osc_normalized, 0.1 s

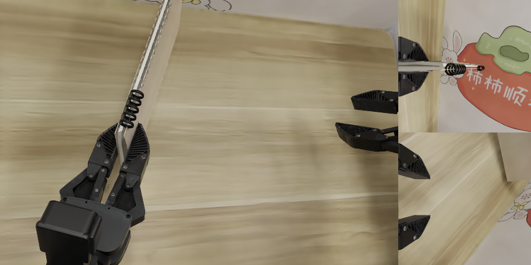R 305 -310 132, 34 40 -85, 73 -68 -3, 57. L 263 62 162, 86 -42 -28, -33 -89 32, 15. Camera 146 203 701, 20 -39 -90, -8 -92 38

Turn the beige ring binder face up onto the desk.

[0.000, 0.000, 0.000, 0.000, 0.000, 0.000, -0.07, -0.008, 0.024, -0.009, -0.109, 0.057, 0.042, 1.00]
